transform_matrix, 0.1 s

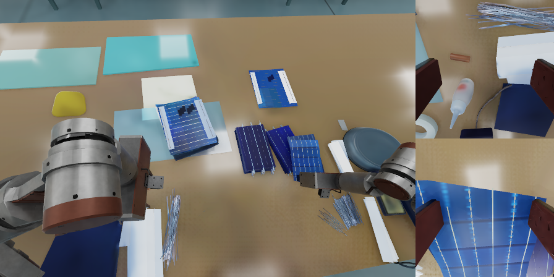R 477 -275 21, 30 -2 -95, 6 100 0, 69. L 420 249 168, 1 -1 -100, -100 0 -1, 71. Camera 311 125 676, 44 -6 -89, -4 -100 5
right matrix: -0.951 0.055 0.304 0.477 0.052 0.998 -0.020 -0.275 -0.304 -0.004 -0.953 0.021; gripper: 0.069
left matrix: 0.002 -1.000 0.010 0.420 -1.000 -0.002 -0.012 0.249 0.012 -0.010 -1.000 0.168; gripper: 0.071

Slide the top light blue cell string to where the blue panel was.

right matrix: -0.946 0.117 0.302 0.465 0.110 0.993 -0.039 -0.268 -0.304 -0.003 -0.953 0.020; gripper: 0.068
left matrix: 0.002 -1.000 0.011 0.420 -1.000 -0.003 -0.012 0.249 0.012 -0.011 -1.000 0.168; gripper: 0.070
